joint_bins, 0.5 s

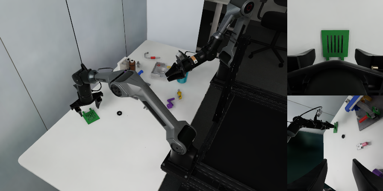R joints 53 86 -15 5 -41 71, 220 -43 177, 59 68 -44, -7 -49 -87, 45. L joints -2 144 -117 -2 64 20, 507 262 54, 6 -3 -100, 39 92 0, 84. Camera -106 758 851, 37 -63 -69, -86 -51 0

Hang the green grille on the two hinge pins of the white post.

128 128 128 128 128 128 114 127 136 127 128 121 128 214
